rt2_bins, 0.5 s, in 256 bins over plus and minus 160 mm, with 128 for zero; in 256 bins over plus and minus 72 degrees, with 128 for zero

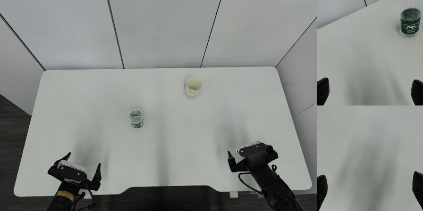R 252 -279 161, 71 2 -70, 27 -93 24, 100. L 207 281 176, 83 -9 -56, -30 -90 -31, 100. Camera 73 31 918, 42 -1 -91, 0 -100 1

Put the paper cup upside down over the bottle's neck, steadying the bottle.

0 205 152 94 141 122 149 39 173 97 92 126 133 99 41
